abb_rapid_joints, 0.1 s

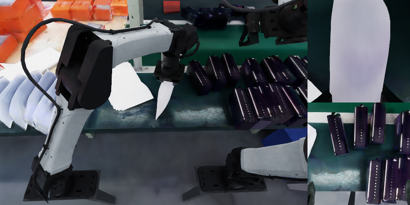R joints -12 77 98 -83 -6 -12, 278 -303 305, 49 0 -87, 2 -100 1, 98. L joints -47 130 115 -62 -6 -30, 350 -88 72, 23 -8 -97, -28 -96 1, 37. Camera -83 -3 549, 57 -4 -82, -4 -100 2
T_ROB_R: MoveAbsJ [-12.2,76.6,97.9,-82.8,-5.7,-12.2], vmax, fine, tool0;
T_ROB_R: g_MoveTo 98.2;
T_ROB_L: MoveAbsJ [-46.9,130.4,114.7,-62.3,-6.3,-30.1], vmax, fine, tool0;
T_ROB_L: g_MoveTo 36.7;

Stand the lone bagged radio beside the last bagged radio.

T_ROB_L: MoveAbsJ [-46.9,130.1,119.4,-68.3,-7.3,-29.4], vmax, fine, tool0;
T_ROB_L: g_MoveTo 0.0;
